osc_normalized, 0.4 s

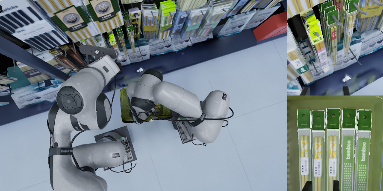R 229 8 117, 0 -1 -100, 98 -21 0, 28. L 369 88 864, 52 -27 -81, -47 -88 -1, 42. Camera 98 29 1514, 13 -5 -99, -31 -95 1

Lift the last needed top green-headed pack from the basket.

[-0.019, -0.013, -0.224, 0.000, 0.000, 0.000, 0.36, 0.000, 0.000, 0.000, 0.000, 0.000, 0.000, 0.06]
